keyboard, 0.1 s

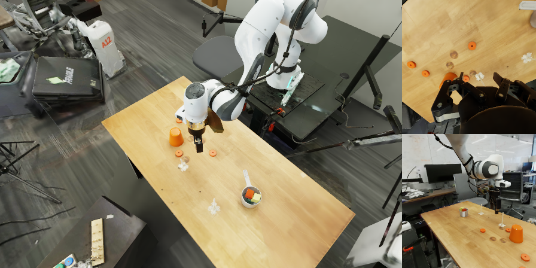R -13 907 594, 2 100 2, 17 2 -98, 88. Camera 1042, 0 81 58, 100 0 0

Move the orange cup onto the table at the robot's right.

> a11 w10 q1
